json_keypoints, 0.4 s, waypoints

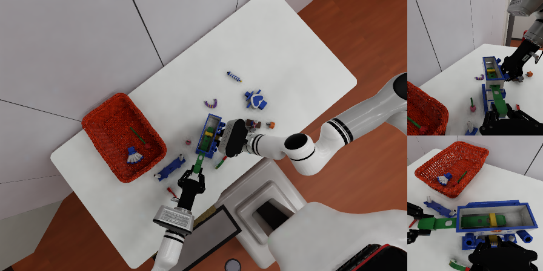R 395 5 114, 43 29 -85, 55 -84 -1, 16. L 354 133 141, 49 -72 -50, -83 -55 -2, 21. Camera 381 80 825, 8 -6 -100, -61 -79 0
{"right": {"points": [343.7, -30.0, 216.3, 385.5, 19.6, 113.9, 405.3, -10.3, 113.7]}, "left": {"points": [295.6, 218.8, 201.4, 337.0, 121.5, 141.1, 371.4, 144.5, 141.9]}}

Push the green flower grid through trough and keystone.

{"right": {"points": [344.0, -29.5, 216.9, 389.4, 13.1, 113.8, 400.6, -3.5, 113.8]}, "left": {"points": [309.9, 197.6, 202.0, 359.9, 106.4, 141.2, 376.6, 117.4, 141.8]}}
